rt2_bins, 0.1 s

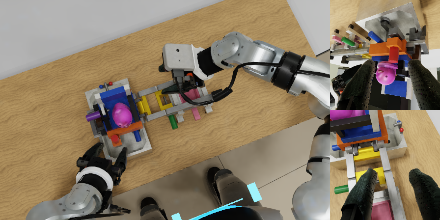R 345 -30 147, 19 73 -65, 96 -27 -2, 40. L 246 123 163, 54 -46 -70, 57 82 -9, 39. Camera 85 78 951, 24 -10 -97, -38 -92 0

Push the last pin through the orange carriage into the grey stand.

0 128 128 128 128 128 128 117 127 127 130 116 134 126 118
